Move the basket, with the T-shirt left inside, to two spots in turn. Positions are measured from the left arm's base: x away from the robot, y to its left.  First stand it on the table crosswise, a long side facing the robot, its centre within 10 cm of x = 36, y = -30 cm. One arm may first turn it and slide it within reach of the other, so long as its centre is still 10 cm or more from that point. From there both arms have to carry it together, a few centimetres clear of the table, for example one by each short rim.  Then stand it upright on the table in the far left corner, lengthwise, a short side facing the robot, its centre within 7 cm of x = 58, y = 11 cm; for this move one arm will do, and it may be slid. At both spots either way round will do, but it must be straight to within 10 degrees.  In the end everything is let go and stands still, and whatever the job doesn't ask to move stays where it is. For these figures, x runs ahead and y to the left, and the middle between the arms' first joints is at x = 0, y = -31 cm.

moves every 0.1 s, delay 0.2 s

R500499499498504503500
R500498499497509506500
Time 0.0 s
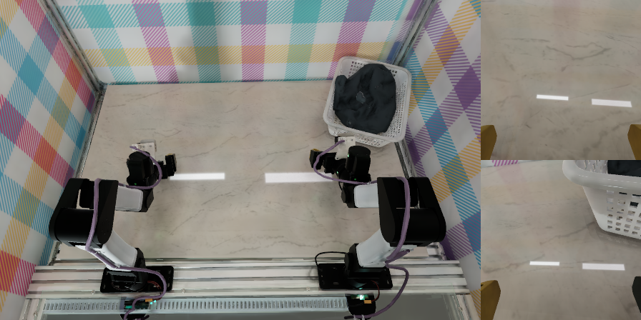C559 R572722391483546587598512513093 L428727389493551586600499508093

R500494498495514510500
R501488499494519513500
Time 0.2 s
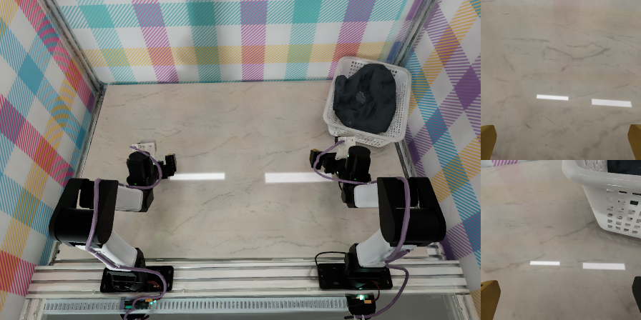C559 R572723391483547587598514511093 L428727389493551586600499508093

R504479501495522514500
R506474504495524515500
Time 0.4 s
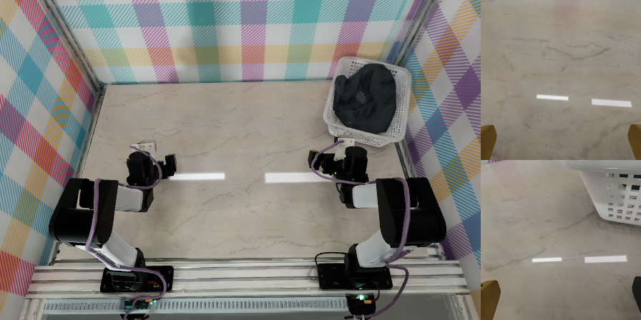C559 R571724390486550586598518506093 L428727389493551586600499508093

R508472505494525515489
R509473504493525516489
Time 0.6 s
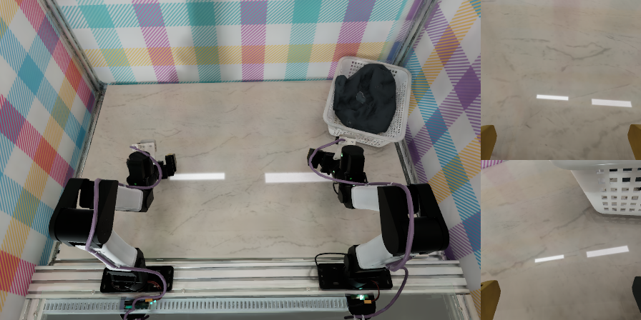C559 R571722389491552585597524496093 L428727389493551586600499508093

R511474502492525516486
R511476501491525515492
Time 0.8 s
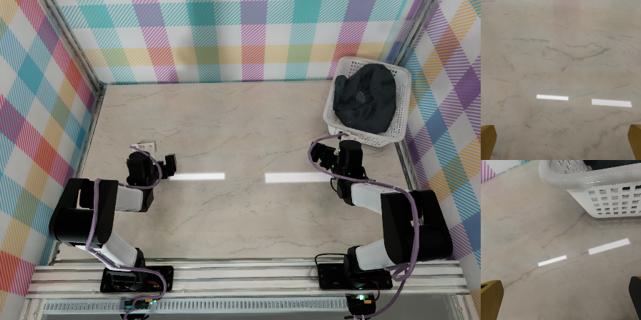C559 R571718390496554584594531485086 L428727389493551586600499508093

R512476500491525515488
R512476500491525515492
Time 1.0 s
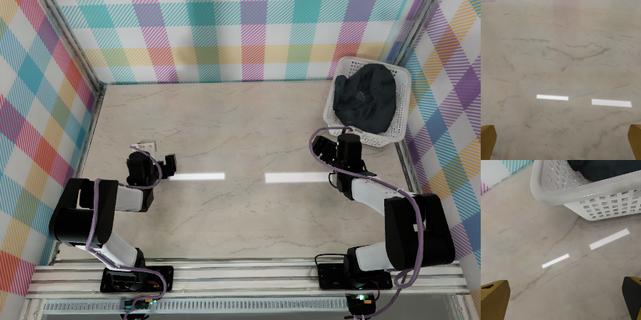C559 R572715391501557582589537473077 L428727389493551586600499508093

R513477499491525515489
R513478499491525515492
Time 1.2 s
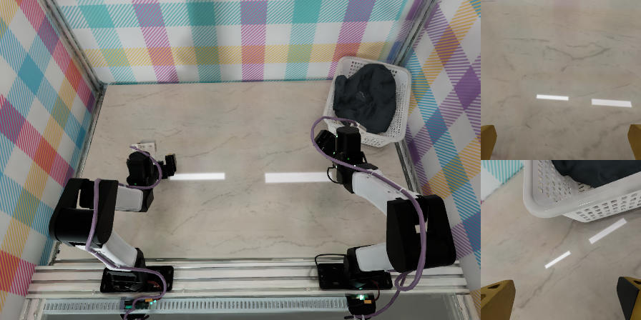C559 R573712392505561579582542462069 L428727389493551586600499508093

R514481499491525514488
R516486499490525514492
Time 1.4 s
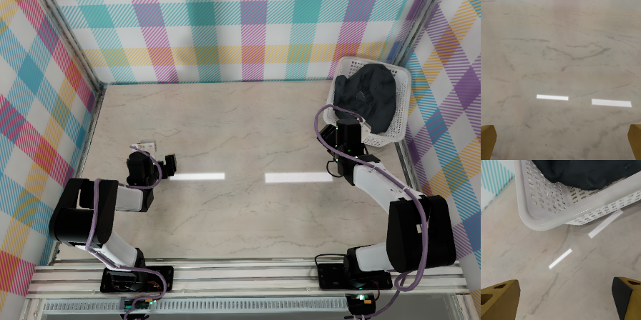C559 R575708393509564576574547452062 L428727389493551586600499508093

R519494500489525514489
R520497499488525514493
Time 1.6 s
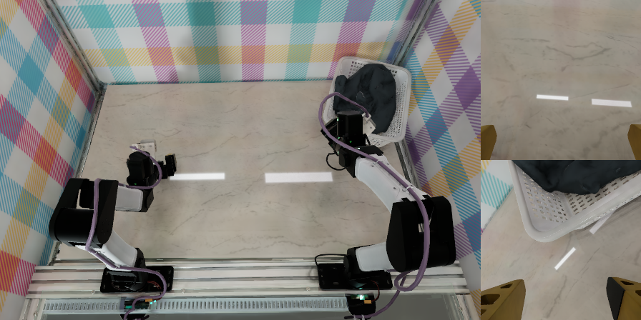C559 R576704394512567573565551443055 L428727389493551586600499508093

R522498500488525514500
R521497500489525514500
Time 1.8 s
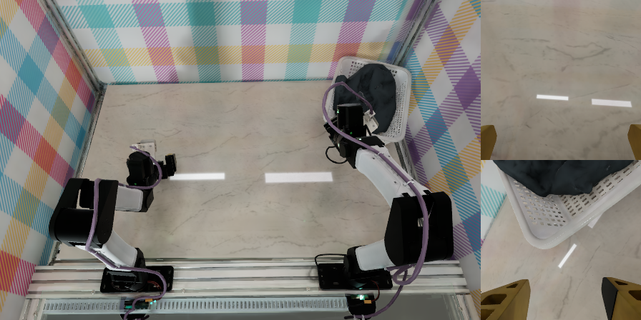C559 R577702395514571569554553435048 L428727389493551586600499508093

R520499501489524514500
R519502500489523515500
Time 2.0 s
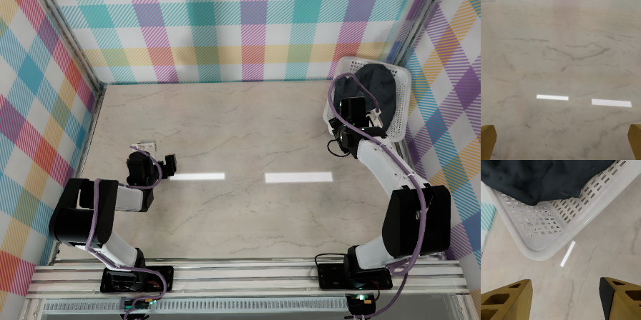C559 R580702397516576564542553426046 L428727389493551586600499508093

R518504500489523515500
R516505499488523516500
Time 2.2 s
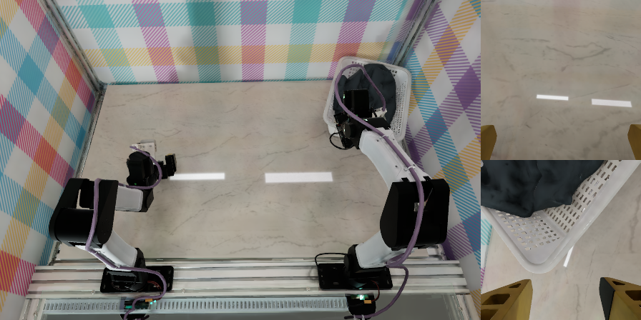C559 R583701398518579559530552420046 L428727389493551586600499508093

R514506499489521515500
R512506497490519514500
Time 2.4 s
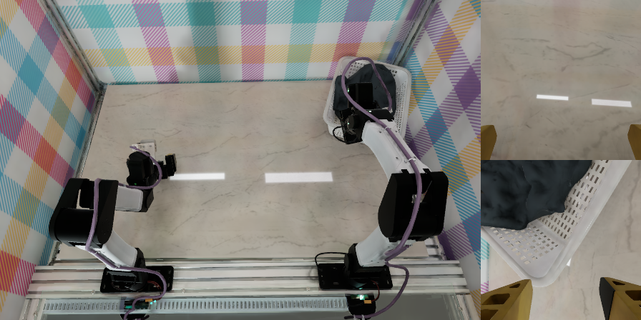C559 R586701399519583553517551415046 L428727389493551586600499508093

R509507495491516512500
R507506495491515512500
